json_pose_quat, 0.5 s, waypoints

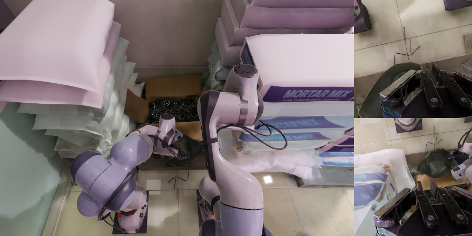R 240 -221 675, 6 -3 -100, 11 99 -2, 24. L 242 31 263, -30 1 -95, 20 98 -5, 19. Camera -176 0 1379, 54 -3 -84, -2 -100 2
{"right": {"position": [0.240, -0.221, 0.675], "rotation": [0.031, 0.052, 0.998, -0.013], "gripper": 0.024}, "left": {"position": [0.242, 0.031, 0.263], "rotation": [0.154, -0.102, -0.983, 0.009], "gripper": 0.019}}

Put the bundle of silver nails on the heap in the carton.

{"right": {"position": [0.203, -0.242, 0.720], "rotation": [0.048, 0.086, 0.995, -0.002], "gripper": 0.025}, "left": {"position": [0.196, 0.007, 0.184], "rotation": [0.132, -0.103, -0.986, 0.015]}}
